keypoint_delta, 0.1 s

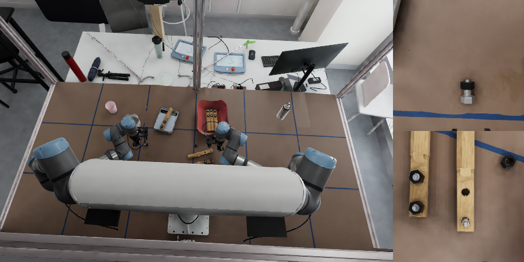R 177 1534 593, 0 100 -1, -29 1 96, 41. L -395 1543 627, 0 100 0, -2 0 -100, 34. Camera 1609, 1 91 42, 100 -2 0

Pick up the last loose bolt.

R500500500499500504501500496 L523533499501499504500499495
